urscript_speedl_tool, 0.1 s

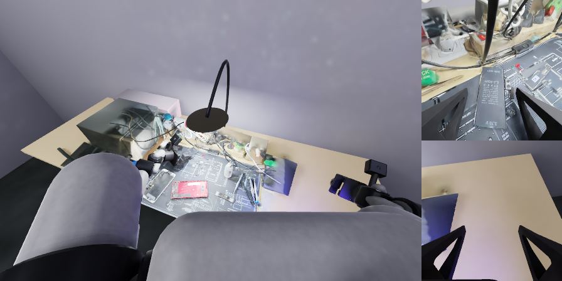R 494 500 249, 34 71 61, 87 1 -50, 89. L -131 607 496, 65 51 56, 65 1 -76, 80. Base. Camera 633, 0 72 69, 100 -1 0

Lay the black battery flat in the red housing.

speedl(in_tool([0.000, 0.000, 0.000, 0.00, 0.00, 0.00]), a=5) # right
rq_move(3) # right
speedl(in_tool([0.002, 0.002, -0.005, 0.00, 0.00, 0.00]), a=5) # left
rq_move(24) # left
set_base([0.000, 0.000, 0.00])
